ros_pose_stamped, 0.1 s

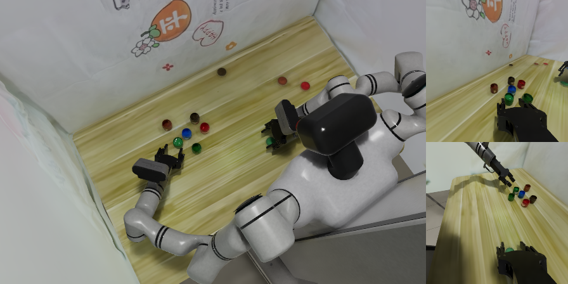R 207 -26 55, 17 47 -86, 94 -34 0, 52. L 351 261 59, 54 -64 -55, -77 -64 0, 47. Camera 1 344 1247, 24 -17 -96, -57 -82 0
right_pose: {position: {x: 0.2075, y: -0.0264, z: 0.0554}, orientation: {x: -0.791, y: -0.555, z: -0.211, w: 0.151}}
right_gripper: {position: 0.0519}
left_pose: {position: {x: 0.3514, y: 0.2611, z: 0.0588}, orientation: {x: 0.797, y: -0.372, z: 0.432, w: 0.201}}
left_gripper: {position: 0.0469}

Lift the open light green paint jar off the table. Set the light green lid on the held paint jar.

right_pose: {position: {x: 0.2042, y: -0.0314, z: 0.0553}, orientation: {x: -0.786, y: -0.560, z: -0.210, w: 0.153}}
right_gripper: {position: 0.0511}
left_pose: {position: {x: 0.3514, y: 0.2613, z: 0.0589}, orientation: {x: 0.797, y: -0.371, z: 0.432, w: 0.201}}
left_gripper: {position: 0.0466}
